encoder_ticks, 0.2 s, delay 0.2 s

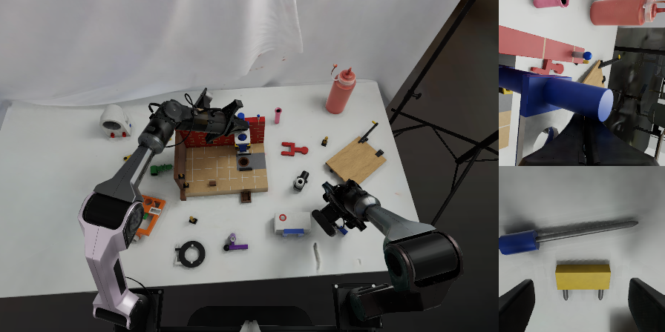R joints 16 95 -39 -25 36 -90, 257 -290 43, 13 -21 -97, 84 55 -1, 73. L joints -17 120 -101 -57 54 -9, 454 0 224, 24 -78 -58, 17 -55 82, 0. Camera -7 -10 940, 42 0 -91, -3 -100 -1
2224,3126,1608,1764,2461,1024,73,1854,3409,898,1401,2666,1944,0

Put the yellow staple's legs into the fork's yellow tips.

2215,3165,1619,1720,2410,1063,73,1854,3409,898,1401,2667,1944,0
